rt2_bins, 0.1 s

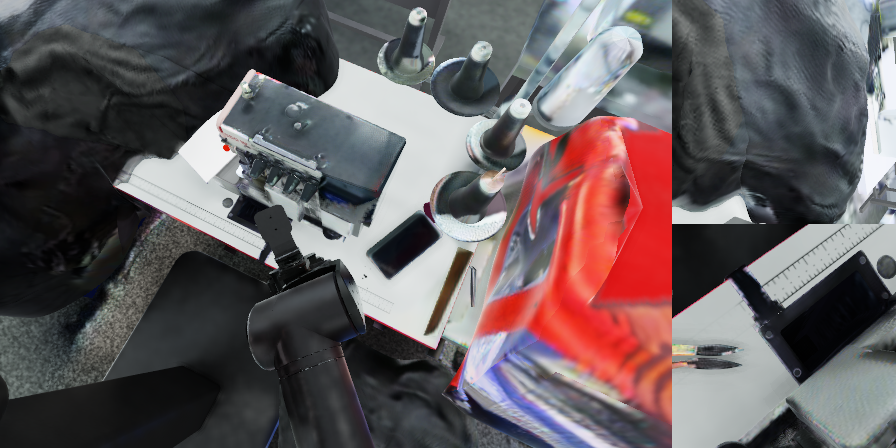R 299 -217 70, 21 30 -93, 78 -63 -2, 49. L 363 334 307, 80 -20 -57, -26 -97 -2, 107. Camera 220 -345 783, 26 13 -96, 44 -90 0

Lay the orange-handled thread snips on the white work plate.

0 128 131 129 129 128 127 138 128 128 128 128 128 128 0
